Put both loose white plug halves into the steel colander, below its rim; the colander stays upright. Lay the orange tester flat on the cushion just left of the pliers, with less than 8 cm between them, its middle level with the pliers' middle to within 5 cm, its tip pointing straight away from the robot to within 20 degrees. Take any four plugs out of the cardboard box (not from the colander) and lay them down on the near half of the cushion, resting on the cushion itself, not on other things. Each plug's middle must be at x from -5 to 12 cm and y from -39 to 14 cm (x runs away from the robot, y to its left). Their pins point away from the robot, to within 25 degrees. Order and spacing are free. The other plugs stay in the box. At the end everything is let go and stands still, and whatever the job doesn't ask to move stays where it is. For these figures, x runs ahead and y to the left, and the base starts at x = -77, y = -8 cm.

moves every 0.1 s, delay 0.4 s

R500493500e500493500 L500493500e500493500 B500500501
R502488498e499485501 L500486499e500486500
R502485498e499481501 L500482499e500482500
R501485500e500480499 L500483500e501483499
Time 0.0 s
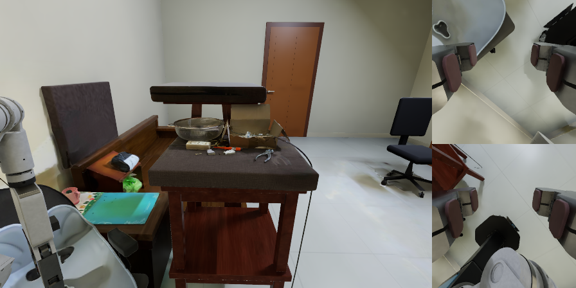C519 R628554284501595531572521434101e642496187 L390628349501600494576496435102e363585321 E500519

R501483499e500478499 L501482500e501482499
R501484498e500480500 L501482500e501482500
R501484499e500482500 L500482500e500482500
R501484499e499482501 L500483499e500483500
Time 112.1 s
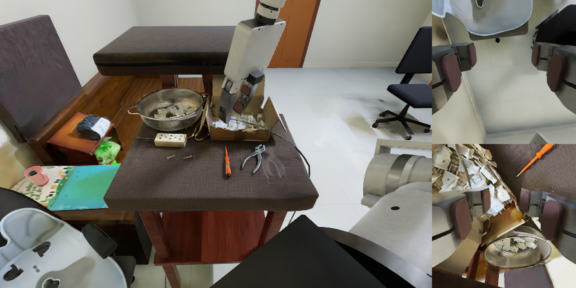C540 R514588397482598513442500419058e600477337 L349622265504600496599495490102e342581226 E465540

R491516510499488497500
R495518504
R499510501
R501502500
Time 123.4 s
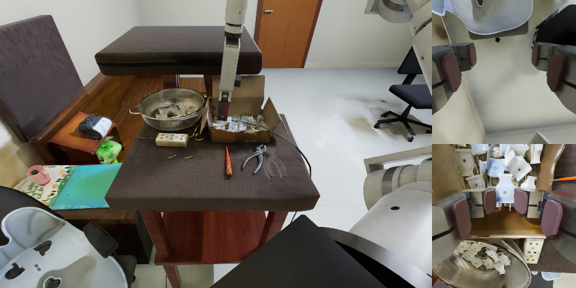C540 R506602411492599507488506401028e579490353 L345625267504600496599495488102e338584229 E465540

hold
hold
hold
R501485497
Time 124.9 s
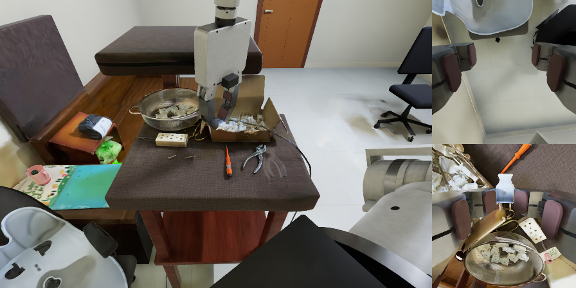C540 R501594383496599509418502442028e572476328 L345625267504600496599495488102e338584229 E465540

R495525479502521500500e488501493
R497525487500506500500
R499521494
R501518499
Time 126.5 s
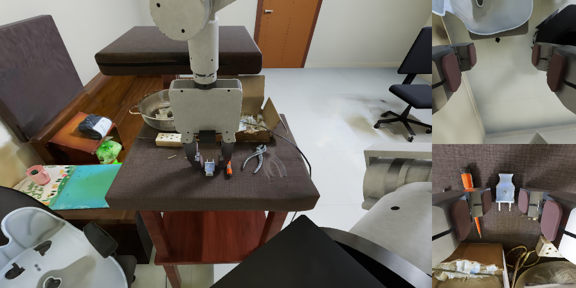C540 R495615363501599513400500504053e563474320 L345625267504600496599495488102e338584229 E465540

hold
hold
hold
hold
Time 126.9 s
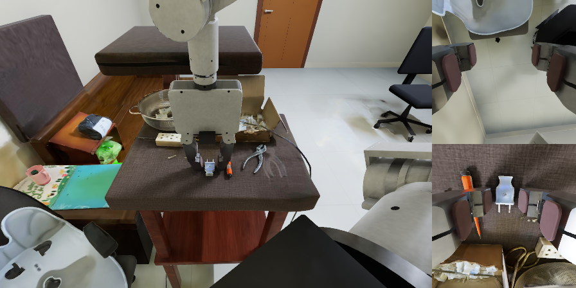C540 R495615363501599513400501504053e563474320 L345625267504600496599495488102e338584229 E465540

hold
hold
hold
hold
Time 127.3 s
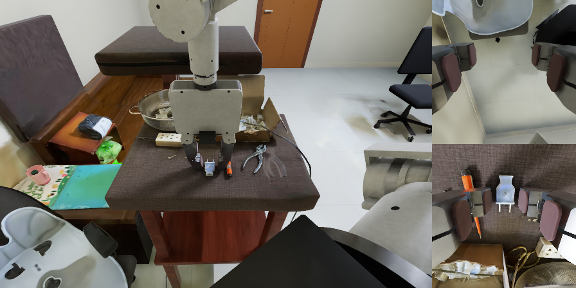C540 R496615363501599513400501504053e563474320 L345625267504600496599495488102e338584229 E465540

hold
hold
R500500500500500500505
hold
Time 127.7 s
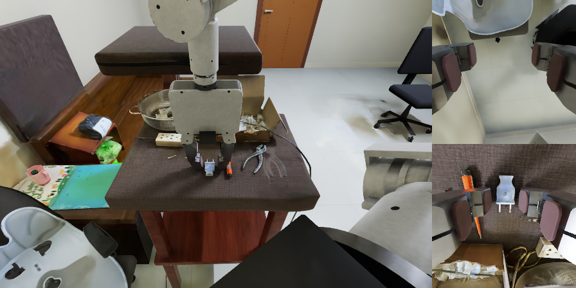C540 R496615363501599513400501504054e563474320 L345625267504600496599495488102e338584229 E465540

hold
hold
hold
hold
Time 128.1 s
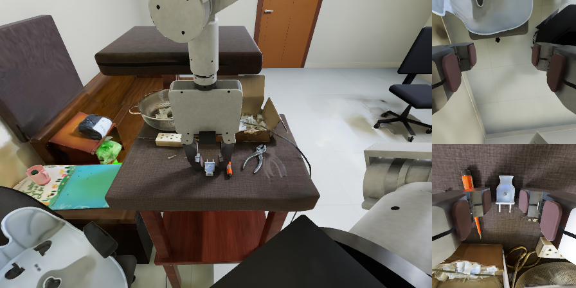C540 R496615363501599513400501504055e563474320 L345625267504600496599495488102e338584229 E465540

hold
hold
R500500500499500500505
hold
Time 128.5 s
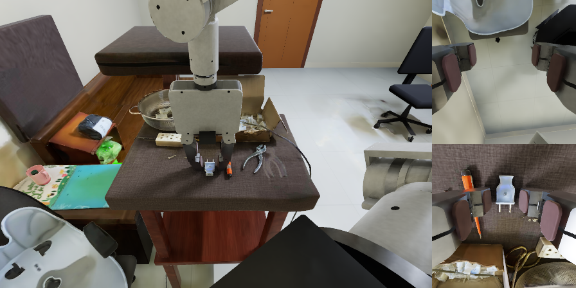C540 R496615363501599513400501504054e563474320 L345625267504600496599495488102e338584229 E465540

hold
hold
hold
hold
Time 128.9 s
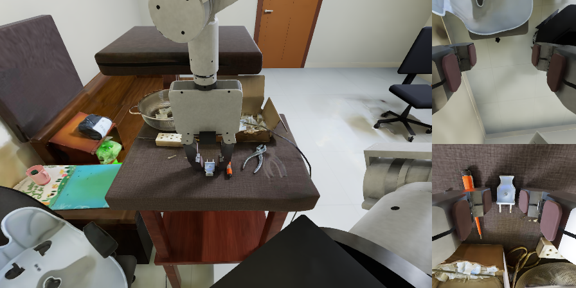C540 R496615363501599513400501504056e563474320 L345625267504600496599495488102e338584229 E465540

hold
hold
hold
hold
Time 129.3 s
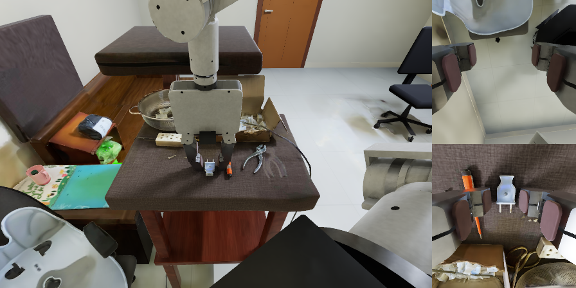C540 R496615363501599513400501504055e563474320 L345625267504600496599495488102e338584229 E465540

hold
hold
hold
hold
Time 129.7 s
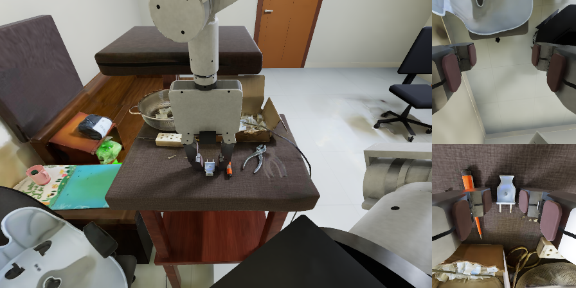C540 R496615363501599513400501504054e563474320 L345625267504600496599495488102e338584229 E465540

hold
hold
hold
hold
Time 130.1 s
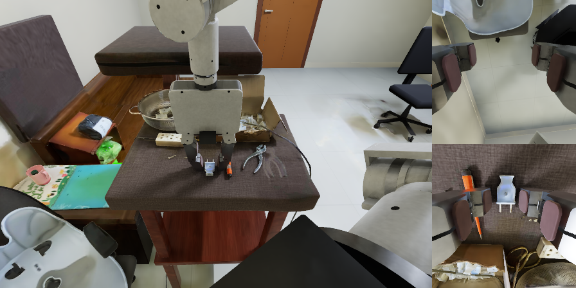C540 R496615363501599513400501504054e563474320 L345625267504600496599495488102e338584229 E465540

hold
hold
hold
hold
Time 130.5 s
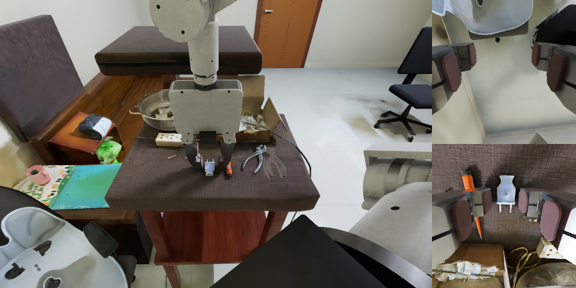C540 R496615363501599513400501504054e563474320 L345625267504600496599495488102e338584229 E465540

hold
hold
hold
hold
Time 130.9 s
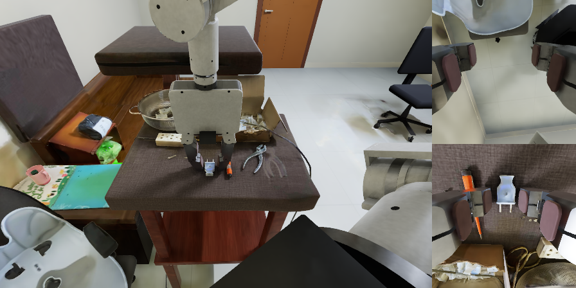C540 R496615363501599513400501504054e563474320 L345625267504600496599495488102e338584229 E465540

hold
hold
hold
hold
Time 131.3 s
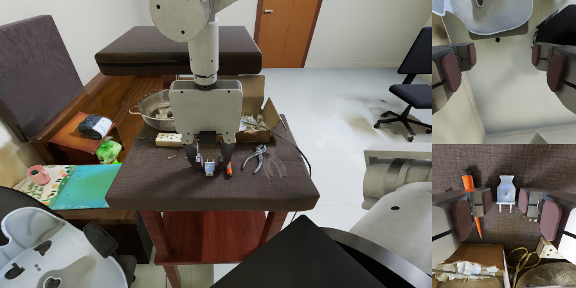C540 R496615363501599513400501504054e563474320 L345625267504600496599495488102e338584229 E465540

hold
hold
hold
hold
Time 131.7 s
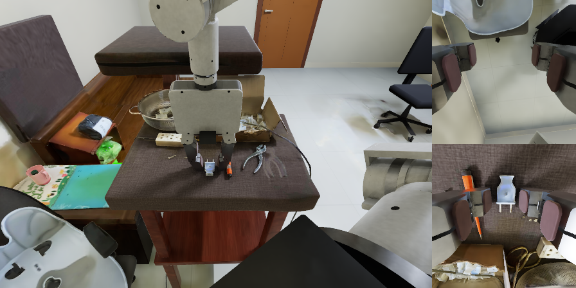C540 R496615363501599513400501504056e563474320 L345625267504600496599495488102e338584229 E465540

hold
hold
hold
hold
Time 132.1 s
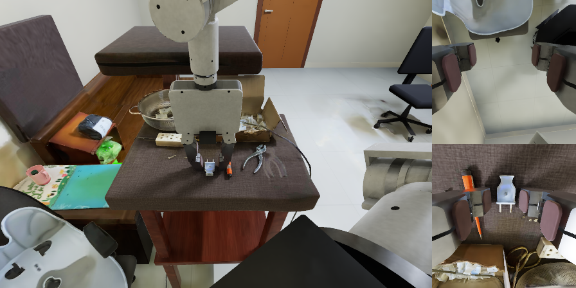C540 R496615363501599513400501504055e563474320 L345625267504600496599495488102e338584229 E465540

hold
hold
hold
R501484502501500500496
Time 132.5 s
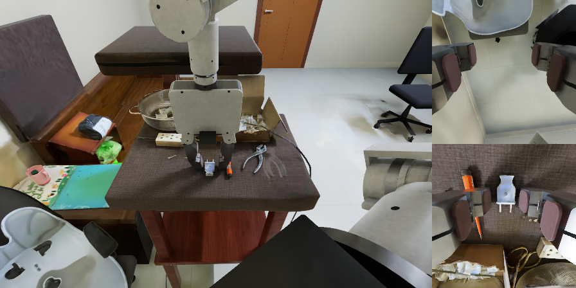C540 R496615363501599513400501504056e563474320 L345625267504600496599495488102e338584229 E465540

R502470503500500500494
R509466516501496501500
R518467529502492501500
R526478540503490501500
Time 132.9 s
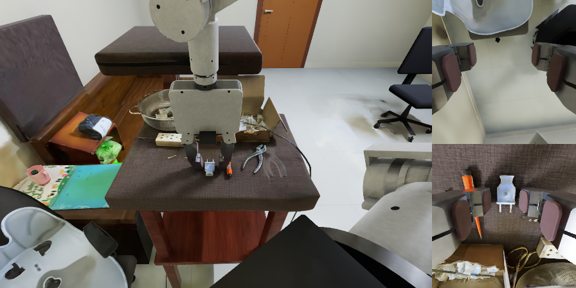C540 R497613363502599513400502504051e565474320 L345625267504600496599495488102e338584229 E465540

R530489547503489502500
R534493548503489501500
R534493548503489501500
R533494547503488501500
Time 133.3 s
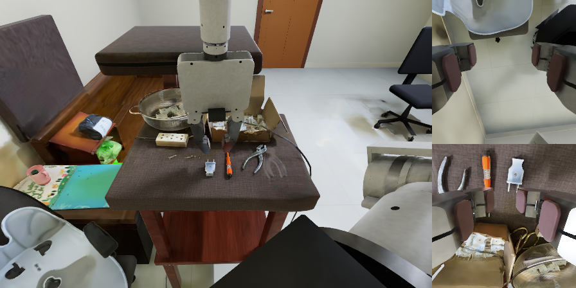C540 R503600374499599516400500492051e575474323 L345625267504600496599495488102e338584229 E465540

R533494548504488501505e534507510
R533493547504489501500e531508508
R533493547504490501500
R526498540503492501500
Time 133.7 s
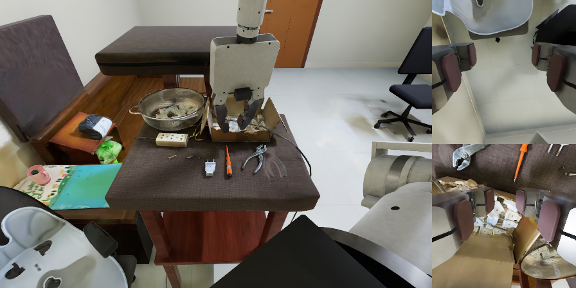C540 R518597395495598521404500474050e591476330 L345625267504600496599495488102e338584229 E465540

R520503532502493500505
R510510519501496500500
R501515508
R500509502
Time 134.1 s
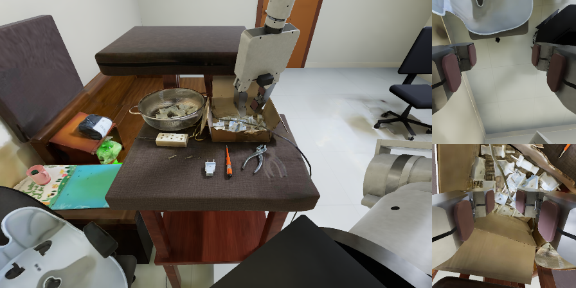C540 R531595412491596525409502460048e603480334 L345625267504600496599495488102e338584229 E465540

R501502500
hold
Re497497497
Re497497497
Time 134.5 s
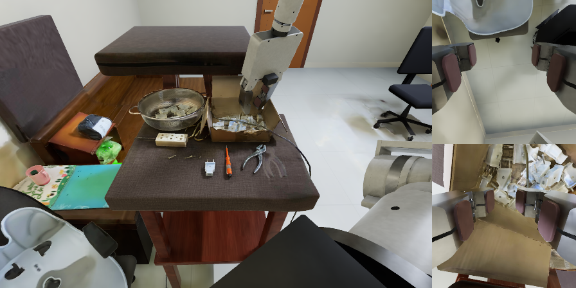C540 R534599420489596527411502455048e607483337 L345625267504600496599495488102e338584229 E465540

hold
R500500500500500500505
hold
hold
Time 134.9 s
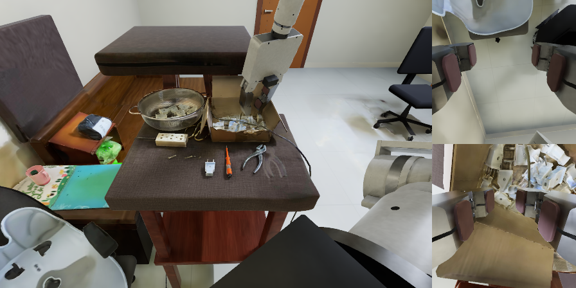C540 R535600420490596526410502456047e607483337 L345625267504600496599495488102e338584229 E465540

hold
R500499500500500500505
hold
hold
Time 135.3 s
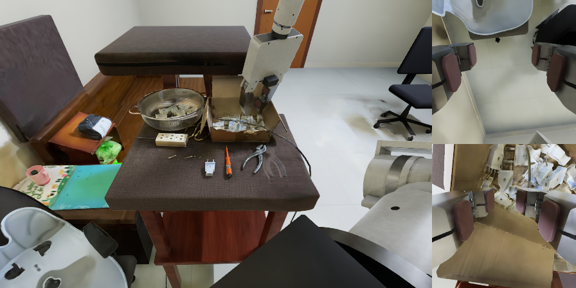C540 R535600420490596526410502456047e606483337 L345625267504600496599495488102e338584229 E465540

hold
hold
hold
hold
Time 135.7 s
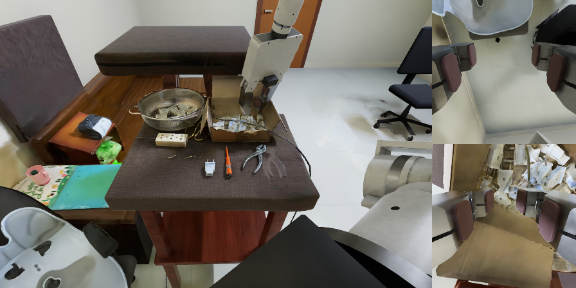C540 R535600420489596526411502455046e606483337 L345625267504600496599495488102e338584229 E465540

hold
hold
hold
hold
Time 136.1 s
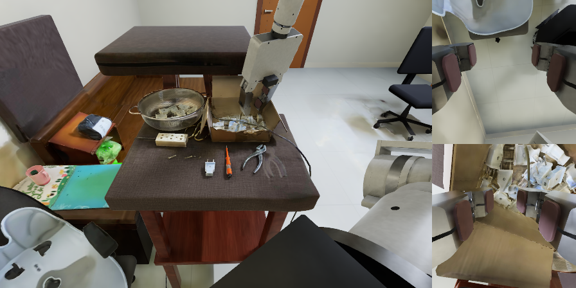C540 R535600420489596526411502455047e606483337 L345625267504600496599495488102e338584229 E465540

hold
hold
R500500500500500500505
hold
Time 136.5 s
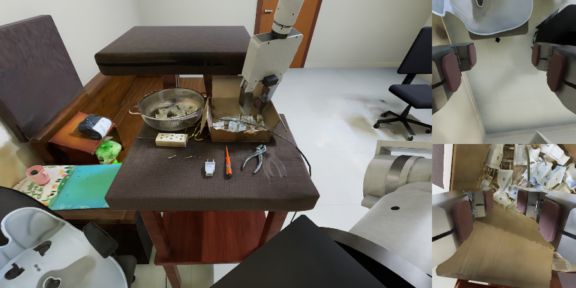C540 R535600420489596526411502455049e606483337 L345625267504600496599495488102e338584229 E465540

hold
hold
hold
hold
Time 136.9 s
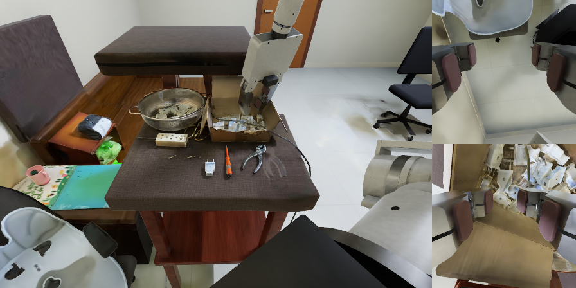C540 R535600420489596526411502455048e606483337 L345625267504600496599495488102e338584229 E465540

hold
hold
hold
hold
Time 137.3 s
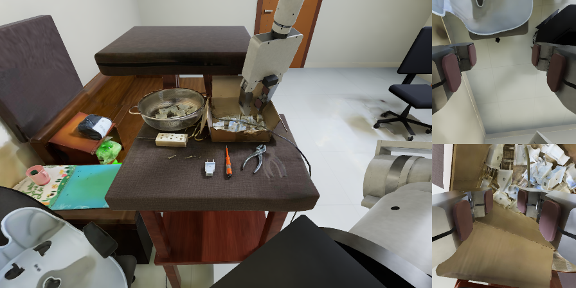C540 R535600420489596526411502455051e606483337 L345625267504600496599495488102e338584229 E465540

hold
hold
hold
hold
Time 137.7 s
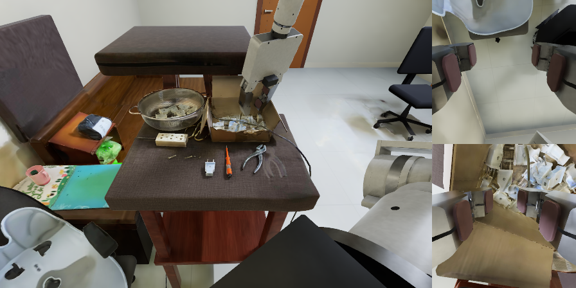C540 R535600420489596526411502455051e606483337 L345625267504600496599495488102e338584229 E465540

hold
hold
hold
hold
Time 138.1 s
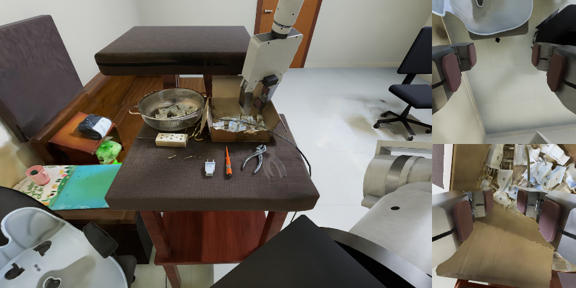C540 R535600420489596526411502455051e606483337 L345625267504600496599495488102e338584229 E465540

hold
hold
hold
hold
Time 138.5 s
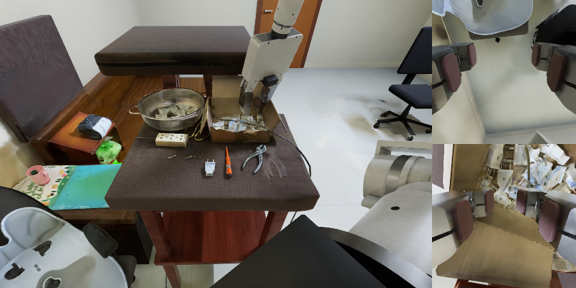C540 R535600420489596526411502455052e606483337 L345625267504600496599495488102e338584229 E465540

hold
hold
hold
hold
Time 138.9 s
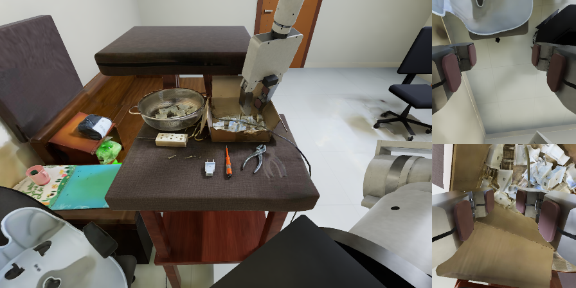C540 R535600420489596526411502455051e606483337 L345625267504600496599495488102e338584229 E465540

hold
hold
hold
hold
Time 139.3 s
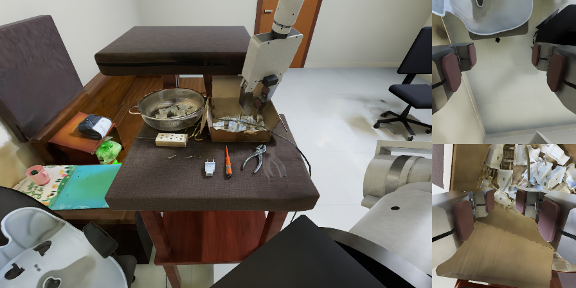C540 R535600420489596526411502455050e606483337 L345625267504600496599495488102e338584229 E465540

hold
hold
hold
hold
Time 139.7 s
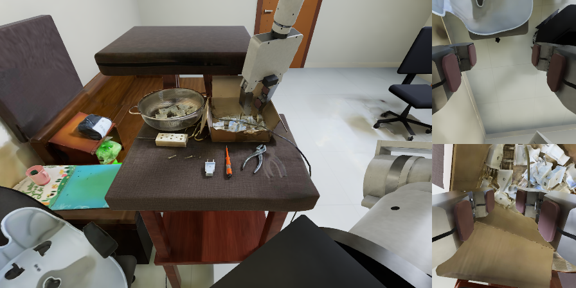C540 R535600420489596526411502455049e606483337 L345625267504600496599495488102e338584229 E465540

hold
hold
hold
hold
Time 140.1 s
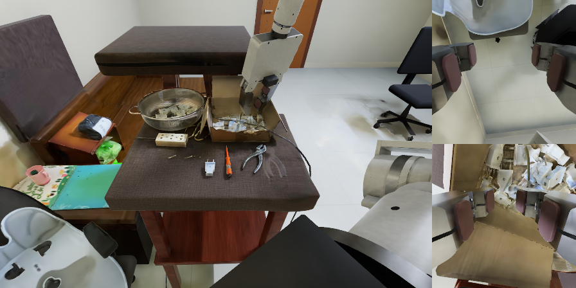C540 R535600420489596526411502455047e606483337 L345625267504600496599495488102e338584229 E465540

hold
hold
hold
hold
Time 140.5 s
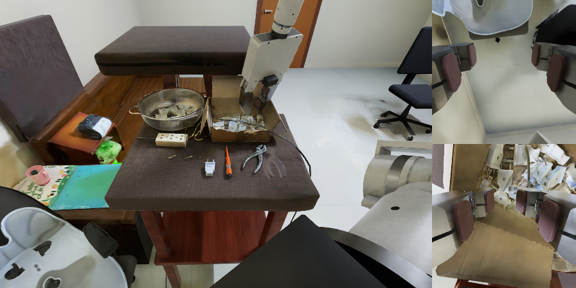C540 R535600420489596526411502455046e606483337 L345625267504600496599495488102e338584229 E465540

hold
hold
hold
hold
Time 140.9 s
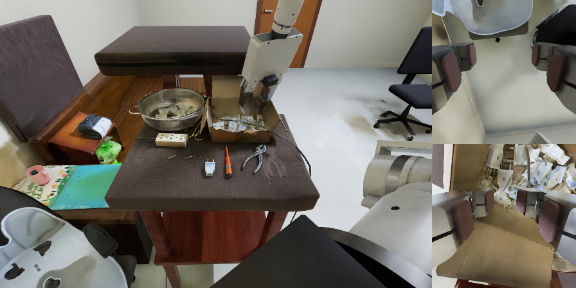C540 R535600420489596526411502455046e606483337 L345625267504600496599495488102e338584229 E465540

hold
hold
hold
hold
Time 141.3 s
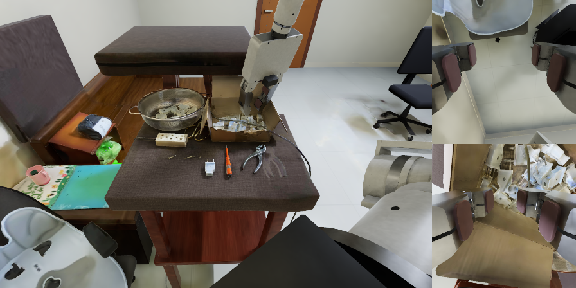C540 R535600420489596526411502455047e606483337 L345625267504600496599495488102e338584229 E465540

hold
R499510504501502498492
R498520508502504497495
R498521506501503498507
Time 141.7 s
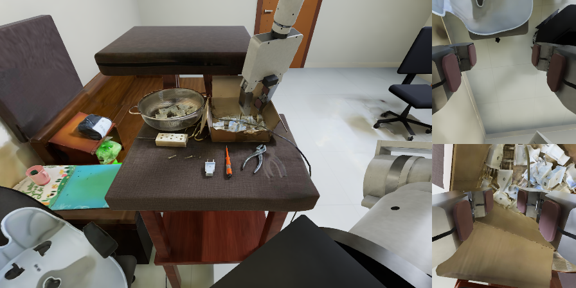C540 R535600420489596526411502455047e605482337 L345625267504600496599495488102e338584229 E465540

R499519505
R500514504
R500509502
R500504501
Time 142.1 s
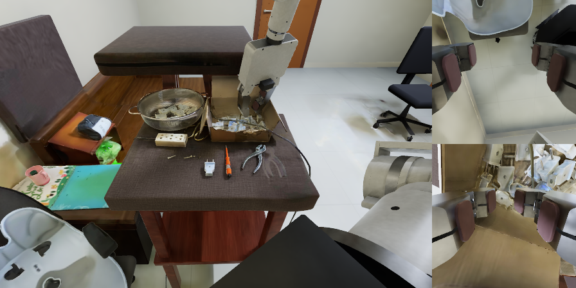C540 R533605423492596529409505459042e602482338 L345625267504600496599495488102e338584229 E465540

hold
hold
hold
hold
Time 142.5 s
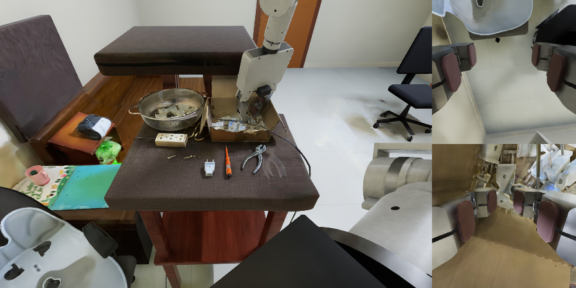C540 R533609424493596529409505459041e600483340 L345625267504600496599495488102e338584229 E465540

hold
hold
hold
hold
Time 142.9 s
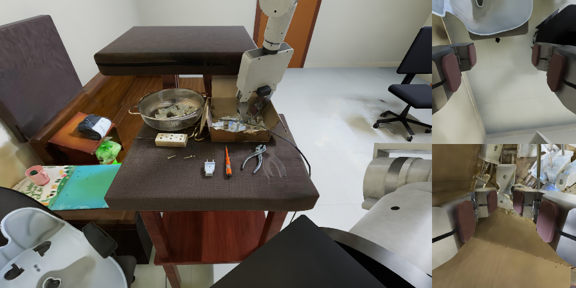C540 R533610424493596529409505459038e600483340 L345625267504600496599495488102e338584229 E465540

hold
hold
hold
hold
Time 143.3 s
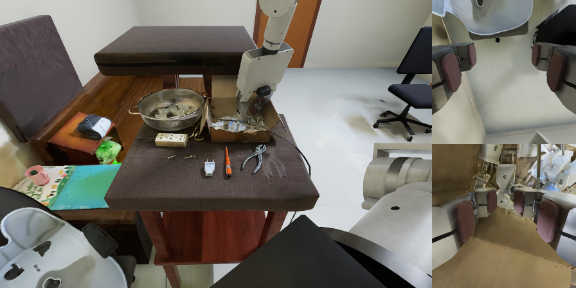C540 R533610424493596528409505459038e600483340 L345625267504600496599495488102e338584229 E465540

hold
hold
hold
hold
